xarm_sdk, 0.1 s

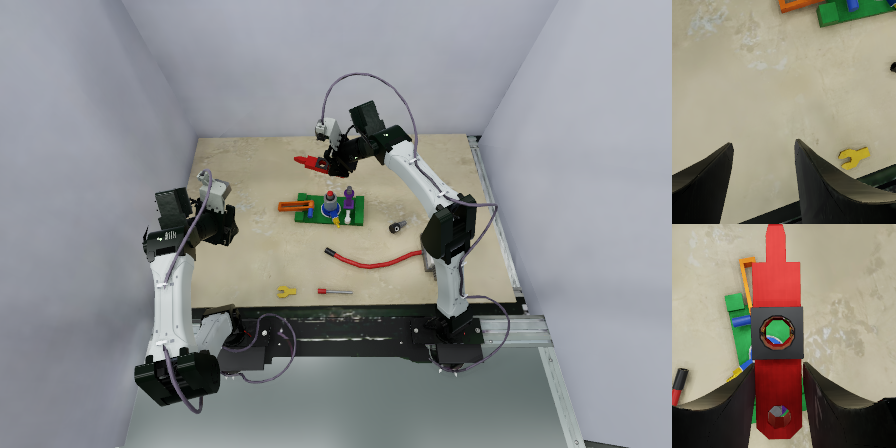R 431 18 231, 25 74 -62, 96 -27 5, 34. L 241 300 216, 67 -26 -69, -35 -94 2, 47. Camera -163 8 966, 48 0 -88, -1 -100 -1
right.set_servo_cartesian([430.6, 17.8, 231.2, 175.2, -51.5, 77.8])
right.set_gripper_position(328)
left.set_servo_cartesian([241.0, 300.0, 215.6, 178.6, -46.3, -19.3])
left.set_gripper_position(458)

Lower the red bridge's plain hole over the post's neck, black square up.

right.set_servo_cartesian([416.2, -0.7, 215.3, 175.0, -46.6, 88.3])
right.set_gripper_position(195)
left.set_servo_cartesian([238.2, 303.8, 216.6, 179.7, -46.0, -19.9])
left.set_gripper_position(454)
